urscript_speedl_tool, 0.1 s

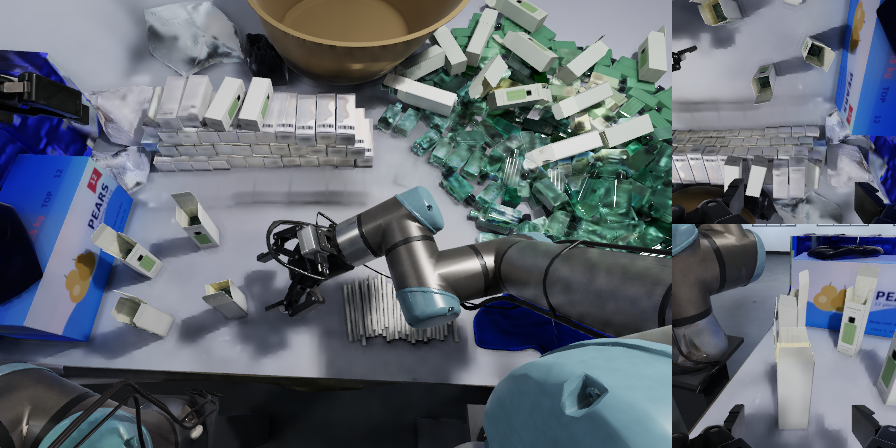R -139 657 194, -84 50 -21, -24 0 97, 88. L -349 354 314, 2 90 44, -100 0 5, 88. Camera 756, -2 90 43, 100 2 0

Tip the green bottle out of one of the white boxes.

speedl(in_tool([0.009, 0.013, 0.152, 0.08, 0.00, -0.03]), a=5) # right
rq_move(0) # right
speedl(in_tool([0.000, 0.000, 0.000, 0.00, 0.00, 0.00]), a=5) # left
rq_move(0) # left
